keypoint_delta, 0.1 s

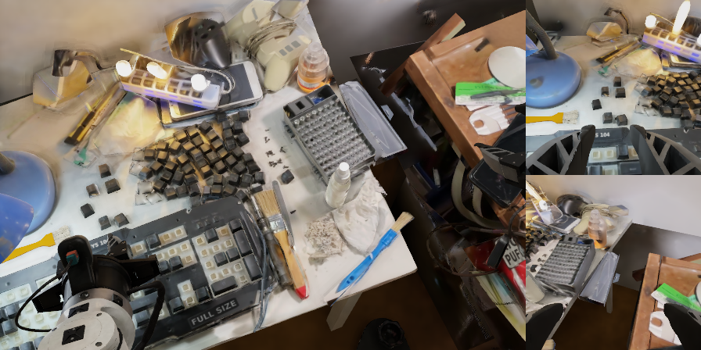R 317 766 399, -55 60 59, 73 0 68, 82. L -212 809 255, -19 65 73, 95 -5 29, 29. Camera 952, 0 91 40, 100 0 0

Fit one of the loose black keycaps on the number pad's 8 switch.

L497514545495537463505533462
